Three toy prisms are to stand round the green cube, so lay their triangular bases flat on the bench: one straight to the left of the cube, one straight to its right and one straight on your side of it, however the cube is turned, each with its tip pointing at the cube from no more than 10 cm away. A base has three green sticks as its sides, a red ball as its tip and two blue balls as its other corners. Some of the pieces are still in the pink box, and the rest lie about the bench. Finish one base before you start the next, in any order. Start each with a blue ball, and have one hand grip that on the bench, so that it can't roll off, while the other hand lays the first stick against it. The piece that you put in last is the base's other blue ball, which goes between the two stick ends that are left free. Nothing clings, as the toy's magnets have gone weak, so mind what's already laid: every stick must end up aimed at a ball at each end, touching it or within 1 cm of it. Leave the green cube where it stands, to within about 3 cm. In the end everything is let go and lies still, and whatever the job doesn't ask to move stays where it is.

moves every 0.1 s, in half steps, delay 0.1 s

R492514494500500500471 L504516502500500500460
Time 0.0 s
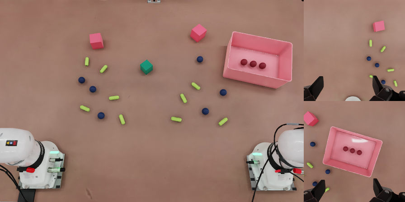C569 R640642400497600497600503505088e631586284 L370631402499600499600501499089e366585287

R484528488500500500471 L510532502500500500460
R472552476500500500472 L518558504500500500460
R460568469502502500488 L526578504500498500471
R457564463 L526576502502498500488
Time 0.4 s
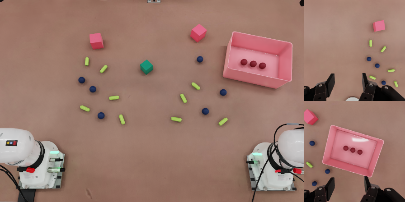C569 R639647400497600496600503506059e631585283 L371636403499600498600501499052e367585287

R455564455 L528578500502498500493
R453564449506504500500 L530580498
R451568445506504500500 L530582496
R459550453506504500500 L524560494
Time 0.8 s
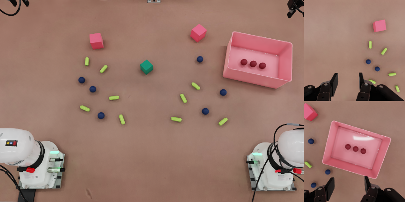C569 R633658396498600496600503506059e630585279 L375649404499600498600501499042e367585287

R459552453504506500500 L524562492
R457554455504506500500 L526566494502496498500
R453564453506506500500 L530576496
R461550461506504500500 L526560496
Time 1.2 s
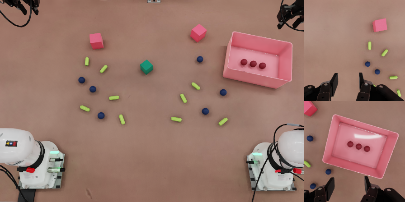C569 R628668391499600496600502505059e629585275 L378660405499600498600501500042e367585287

R459554459506504502500 L528564498
R457554457506506502500 L530568502
R453564453504506502500 L534580503
R459548461504506502500 L530566504
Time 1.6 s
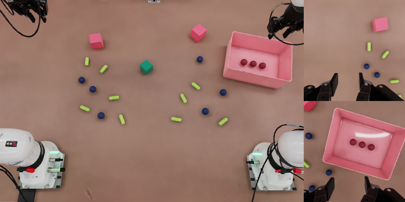C569 R623678387499600496600501505059e628585272 L381670404499600499600501500042e368585288

R457550459504506502500 L530570504
R455552459506506502500 L530572506
R451560455506506502500 L534580505502496496500
R459546461506506502500 L528564504
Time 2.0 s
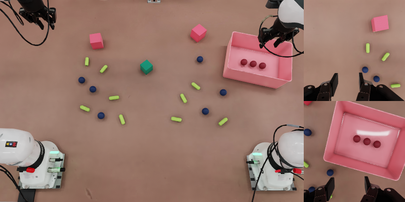C569 R618687383500600496600500505059e628585270 L384682405499600499600501500042e368586290

R459548459506506504500 L530568504
R459552459506506504500 L532570506
R453560457506506502500 L536580505
R461546463504506502500 L530564504
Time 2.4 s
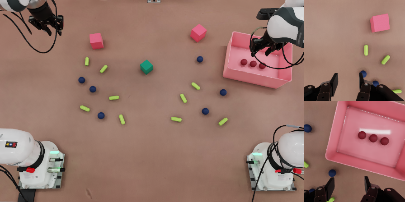C569 R613697378500600497600500504059e627585269 L388692405499600499600501501042e369587294

R459548461504506502500 L530568504
R457552463504506502500 L528572506
R453562461504506502500 L532580508502496498500
R461550467504504502500 L526564506
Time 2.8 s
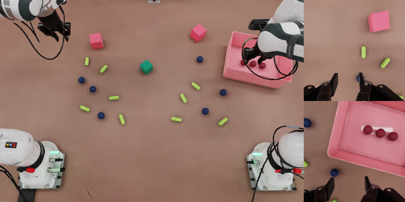C569 R607706373500600498600500503059e627585269 L391703406500600499600500501042e370588299

R459556467 L526568506
R458562469502506502500 L526572508
R451574467502506502500 L528580508
R460560473500506502500 L522564506
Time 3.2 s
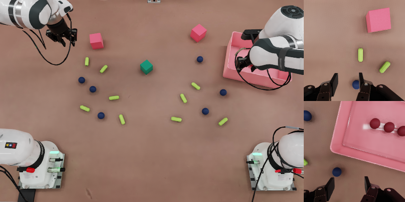C569 R603714368501600499600500504059e626585270 L395714406501600499600499503042e371590305

R460564473500506502500 L522570506
R458566473500506504500 L522574508
R454574471502506504500 L522580510
R462560473500506502500 L518566508
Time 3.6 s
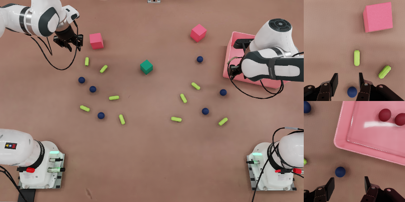C569 R598724364500600499600500503059e624585275 L399725407502600499600498503042e372592312

R464558475 L516562508502498504500
R470552480 L512554508
R472548484 L512546510
R476544484 L510540510
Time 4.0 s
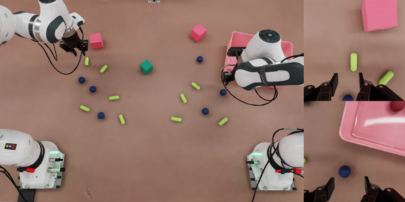C569 R593732361500600499600500502059e623586281 L401735407502600499600498504042e373596318

R480538486 L508534510
R486524490 L504522512
R490520492 L502518512
R492518494 L500516514
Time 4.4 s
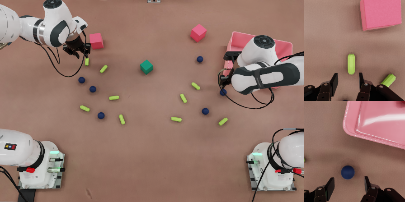C569 R591738359499600498600501501059e622586287 L403740406502600499600498505042e374598321

R492518496 L500516514
R492520494 L500518514
R494522494 L502520514
R494522494 L502518514
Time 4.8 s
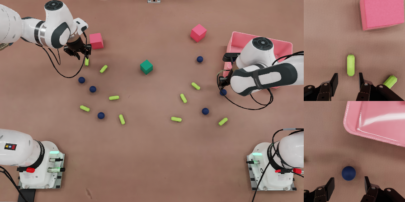C569 R590740359499600498600501501059e621587289 L403742406502600499600498505042e374599322

R496516496 L500514514
R496510496 L498508514
R496504498 L498504514
L498500514
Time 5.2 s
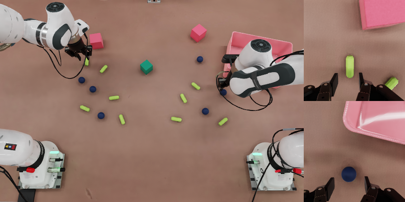C569 R590742359499600498600501501059e621587291 L403744406502600498600498505042e374600324

L498500514
L498500510
L500502506
hold
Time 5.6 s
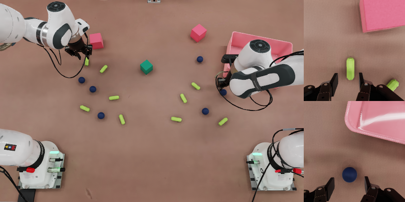C569 R589742359500600499600500500059e621587291 L403744408500600500600500504042e375600324

hold
hold
hold
hold
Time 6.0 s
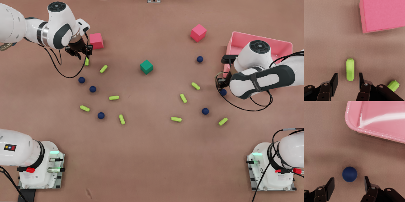C569 R589742359500600499600500500059e621587292 L403745408500600500600500504042e375600325

hold
R500512500
R498524502
R498534502 L500510500
R498542502 L502524500
R500542504 L502534500
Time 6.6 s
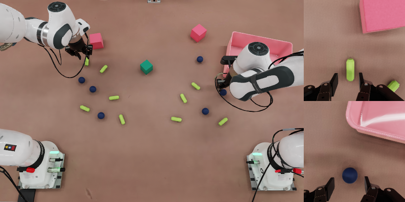C569 R589744358500600500600500501059e620588294 L403745408500600500600500504042e375600325

R502538506 L502542500
R502530508 L502540500
R502524510 L502534502500502500500
R500518512 L502524502
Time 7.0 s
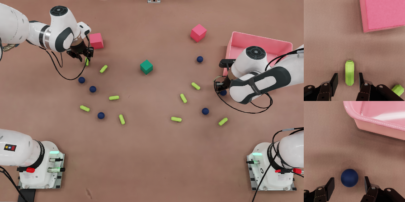C569 R589750357500600500600500501059e620590299 L403750408500600500600500504042e376603328

R500514512 L502518504
R500510512 L502514502
R500506512 L502512502
R500504512 L502508502
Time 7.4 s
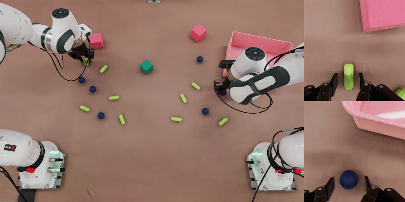C569 R589751358500600499600500501059e620590302 L403753408500600500600500503042e376604329

R500504512 L500506502
R500504510
R500504504
R500504502500500500460
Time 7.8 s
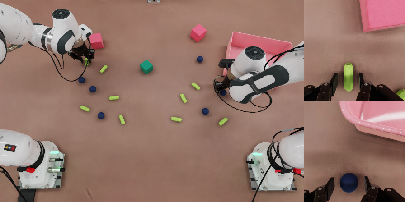C569 R589751359500600500600500500059e620591303 L403754408500600500600500503042e376605330

R500502498500500500460
R500498498502500500460
R500498500502500500460
R500496500502500500465
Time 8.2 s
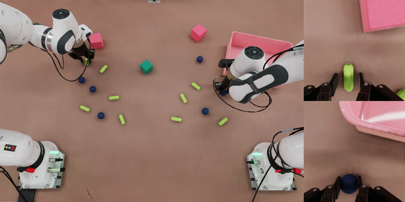C569 R589752359500600499600500500035e619591303 L403754408500600500600500503042e376605330

R502498500502500500465
R502498500502500500465
hold
R502498496
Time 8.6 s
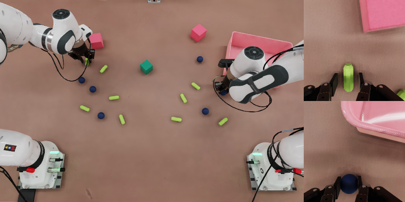C569 R589752359500600500600500500035e619591303 L403754408500600500600500503042e376605330

R502498496
R502498496
R502498496 L500498500500500500460
R502498498 L500498500500500500460
L500498500500500500460
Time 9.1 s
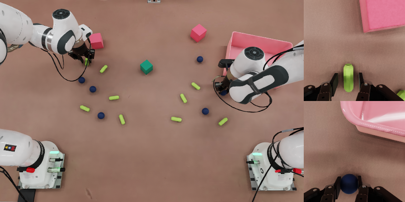C569 R589752359500600500600500500035e619591303 L403754408500600500600500503033e376605330

L500500500498500500475
R502496498 L500500498498500500483
R502496498 L500500498498500500483
R502496498 L500500498498500500483
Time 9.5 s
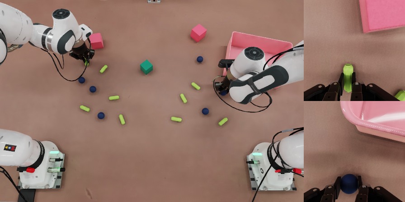C569 R589752359500600500600500500035e619591303 L403754408500600500600500503017e376605330

R502496498
hold
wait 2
R500480502
R500462502
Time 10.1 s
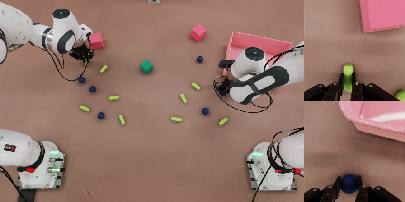C569 R589752359500600500600500500035e619591302 L403754408500600499600500503017e376605330

R478444504500498502490 L502486498
R458430505502496502490 L502474500
R454436505502494502490 L502470498
R438450509504492504490 L510454496
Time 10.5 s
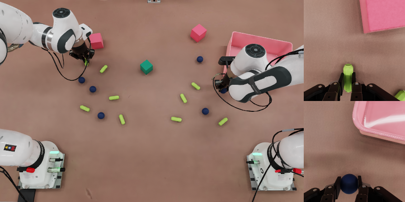C569 R586745360500600502600500500035e620589296 L403753409500600499600500503017e376605330

R422464511506492506490 L518440492
R404476515506492506490 L524426488
R420486513504496506490 L520434486
R414494517504496506490 L538440483
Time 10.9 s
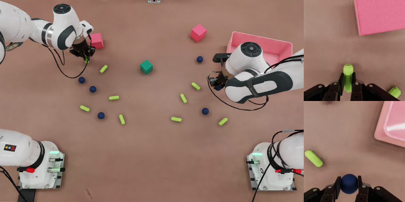C569 R577739361498600507600502505035e619587290 L405749410499600499600501502017e376603328

R412500521506494506490 L558448479
R398502526508492506490 L576452477500500498490
R412510521504494506490 L564460481
R406516523502494506490 L566466483
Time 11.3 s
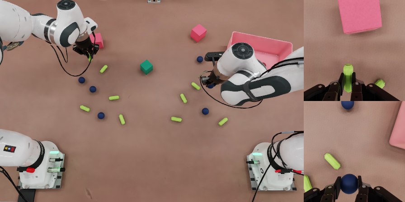C569 R566735363497599513600502508035e617587290 L413743409499600499600501502017e378601325

R402518526504494506490 L568470483
R390518530506492508490 L578474483
R408520525502494506490 L562478485
R408522527502494506490 L566484487
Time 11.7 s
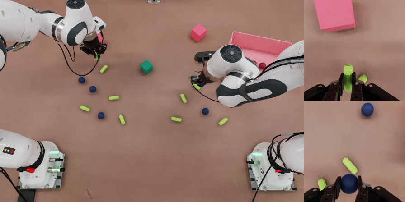C569 R554734364494598518599504512035e615589294 L423740407499600499600501501017e381601324

R406520531504494506490 L568490489500500498490
R397518534506494506490 L578494489
R414522527504496506490 L566498493
R410522527504494504490 L562504495
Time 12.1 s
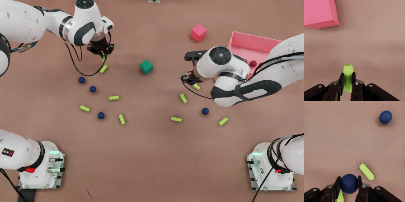C569 R543733366491597522599505515035e612591298 L433738405500600500600500501017e384601324

R406522531504494504490 L558510497
R395522534506492504490 L560514497
R414524531504494504490 L546512499
R412526531504494502490 L534516499500502500490
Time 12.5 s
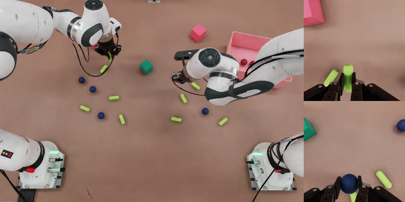C569 R531732368488596527598507519035e608593301 L442739404500600499600500501017e387603325

R410526531506494502490 L522518502
R401524536508494502490 L516522504
R418526529506496500490 L512518504
R414528531506496500490 L510510504
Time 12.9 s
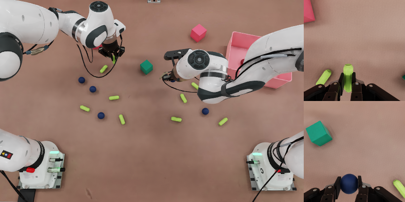C569 R519732370485594531597508523035e603596304 L445742404500600498600500500017e389605327

R413530533508496498490 L508504506
R403528538510494498490 L508500506
R421530533506496498490 L506498506
R417530533506496498490 L506500504
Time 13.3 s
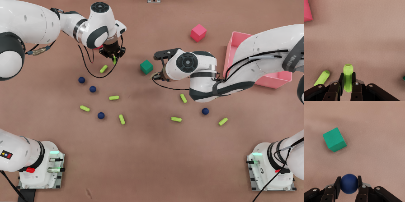C569 R507731372483592535596508527035e597599306 L446743404500600498600500500017e390606327

R415532535508496498490 L506500504
R405530539510496498490 L504500502
R423532533508496498490 L504502502
R417534533508496498490
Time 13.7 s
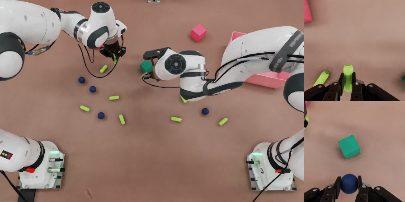C569 R496730374481590539595508530035e591603307 L446743404500600499600500500017e390606327

R413534535510496498490
R405532539512496498490
R421534535510498498490
R417534533510496498490
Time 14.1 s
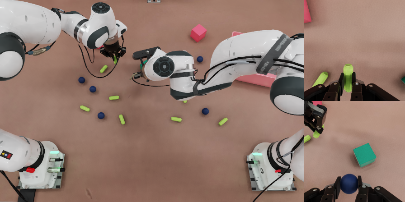C569 R484729377479588543594507533035e585607308 L446743404500600499600500500017e390606328

R415536535510496498490
R405534539512496498490
R423536535510498496490
R419540535510498496490
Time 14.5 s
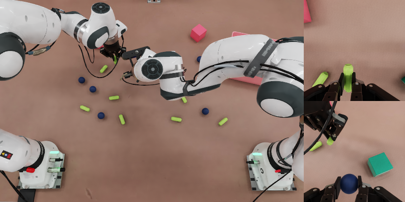C569 R473728379477585547593506536035e579613309 L446743404500600499600500500017e390606328

R413544535512496496490
R403544540514496498490
R423546535510496498490
R423558535510496496490
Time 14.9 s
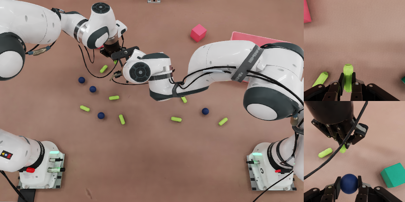C569 R461728381475583551592504538035e573620309 L446743404500600499600500500017e390606328

R421570537512496496490
R433566535510496496490
R440580531510496496490
R452586529508496496490
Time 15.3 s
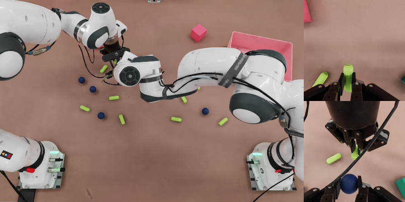C569 R451731383474580554592503540035e567628310 L446743404500600499600500500017e390606328

R468578526506498494490
R480580524504500494490
R488576522504500494490
R494568520
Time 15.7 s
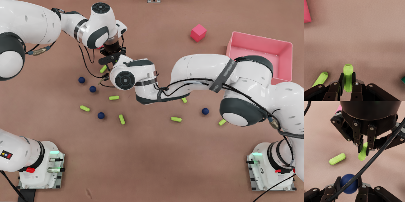C569 R446737384473579555591502541035e563636310 L446743404500600499600500500017e390606328

R498566518
R500562516
R500558516
R500558514
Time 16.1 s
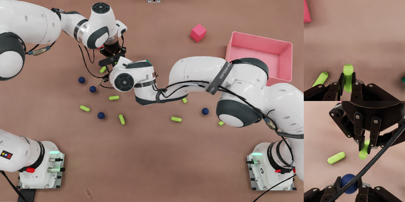C569 R446741384474579556591501541035e562639311 L446743404500600499600500500017e390606328

R500560514
R500560514
R500560514
R500556512
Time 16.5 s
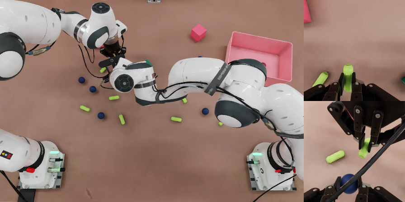C569 R446743385474579556591501541035e561641311 L446743404500600499600500500017e390606328

R500554512
R500550512
R500546512
R500544512
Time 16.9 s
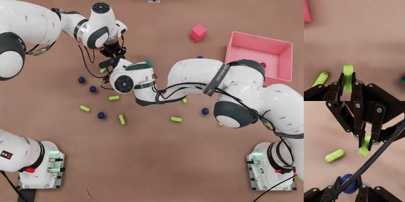C569 R446745385474579556591500541035e561643311 L446743404500600499600500500017e390606328

R502544512
R502542510
R500534506
R498520504
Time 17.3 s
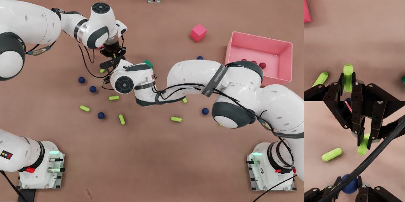C569 R446749386475579556591499541035e560645311 L446743404500600499600500500017e390606328

R498506502
R498496500
R502494498
R504496498
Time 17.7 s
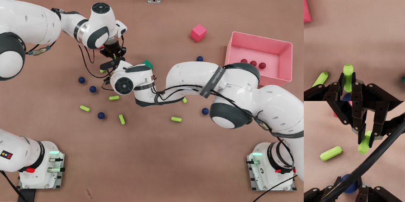C569 R445751386475579557591500541035e560648312 L446743404500600499600500500017e390606328

R506496498
R506498498
R506498498
R506498498
R506498498
R506498498
R506498498
R506498498
R506498498
R504498498
hold
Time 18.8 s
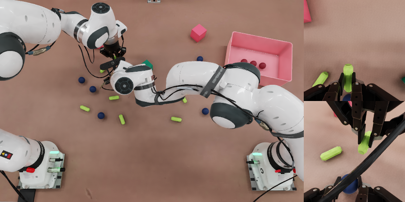C569 R446750386475579556591500541035e560647312 L446743404500600499600500500017e390606328

hold
hold
hold
hold
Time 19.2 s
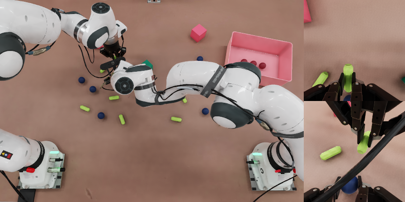C569 R446750386475579556591499541035e560647312 L446743404500600499600500500017e390606328

R498504500 L498510490
R498508500 L500522482500498500490
R498512500 L500534474
R498516502 L500538470
R498514502 L502530478
R496512502 L504528482
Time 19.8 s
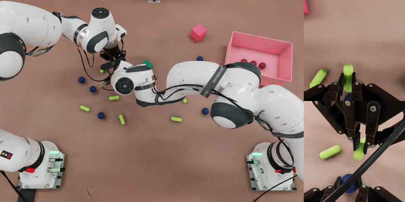C569 R446751386476579556591499541035e560647312 L446747400501600499600499501017e390606328

R494510502 L504524486
R494510502 L506520490500498502490
R494510502 L506520490
R494510502 L508520490
